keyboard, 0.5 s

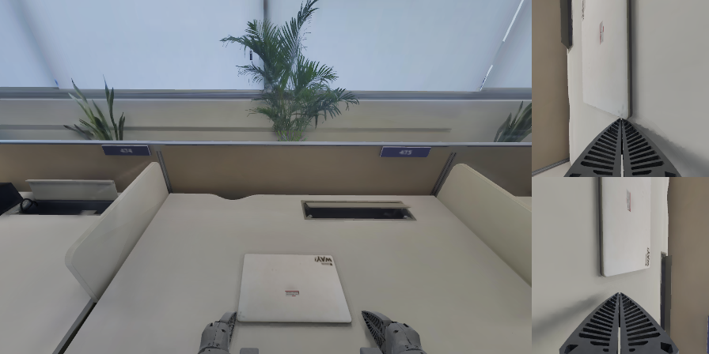R 277 630 298, -3 58 81, 1 -81 58, 0. L -96 654 308, 7 59 80, -2 81 -59, 0. Base. Camera 670, 0 53 85, 100 0 0

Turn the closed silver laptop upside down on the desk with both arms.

R> a15 f22 w16 L> a4 w12
